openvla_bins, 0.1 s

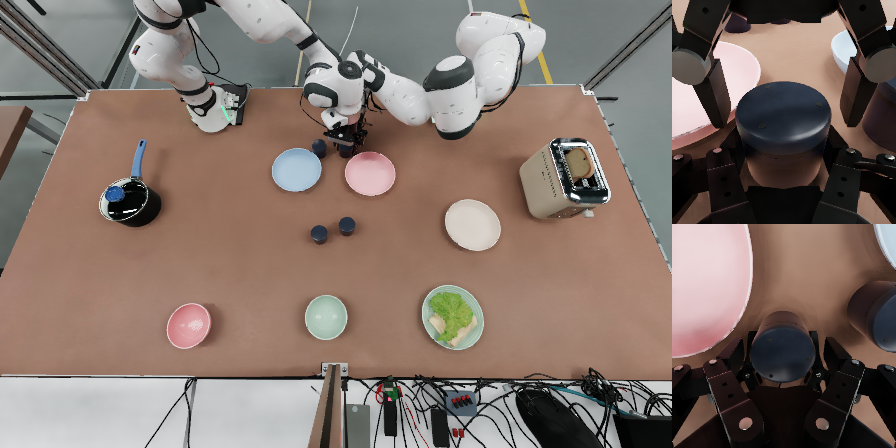R 38 -313 1058, 0 34 94, -96 -27 10, 79. L 40 -305 1082, -26 96 5, -96 -27 11, 60. Camera 940, -1 -33 -94

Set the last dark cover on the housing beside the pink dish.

128 128 128 128 128 128 230 128 128 128 128 128 128 130
